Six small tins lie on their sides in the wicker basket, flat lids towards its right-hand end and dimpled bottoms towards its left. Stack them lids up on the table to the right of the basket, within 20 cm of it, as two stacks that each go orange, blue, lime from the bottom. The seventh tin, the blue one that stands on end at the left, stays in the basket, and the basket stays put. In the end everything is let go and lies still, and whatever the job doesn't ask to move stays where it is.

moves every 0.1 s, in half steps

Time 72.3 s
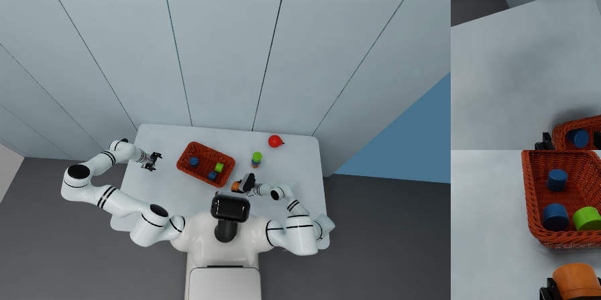C562 R516816357446578532546495589051e592741288 L413779376514596526547471583061e388669313

R515500520518470475490
R515500520516470475490
R516502522516472475490
R518502521518472473490
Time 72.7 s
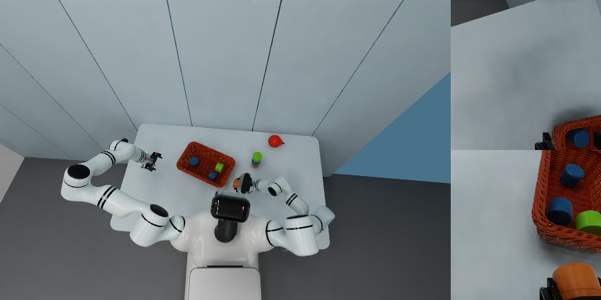C562 R519816361454583532525478594051e592738295 L413779376514596526547471583061e388669313

R517504520518472473490
R514500522518472475490
R513500520516472475490
R515500520516472475490
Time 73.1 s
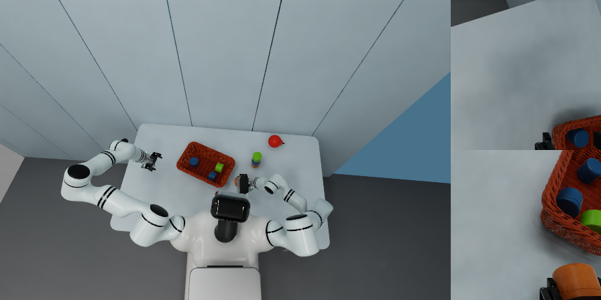C562 R522816365463586534500464593051e592736301 L413779376514596526547471583061e388669313

R516502522518472475490
R516502522518472475490
R516502522518472475490
R516502524518472473490
